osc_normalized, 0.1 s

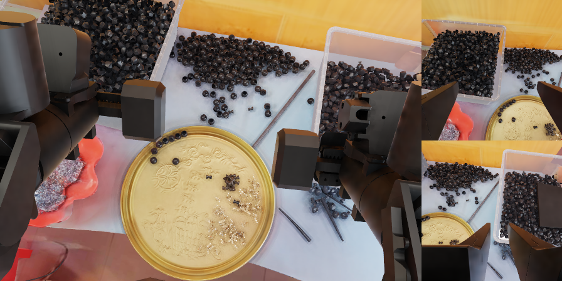R 336 -129 266, 64 5 -76, 9 -100 2, 18. L 346 181 294, 75 6 -65, 8 -100 -1, 86. Camera 166 6 657, 34 7 -94, 20 -98 0

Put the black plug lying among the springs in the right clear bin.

[-0.017, 0.017, -0.016, -0.001, 0.040, 0.024, 0.55, 0.001, 0.021, 0.013, 0.007, 0.000, 0.022, -1.00]
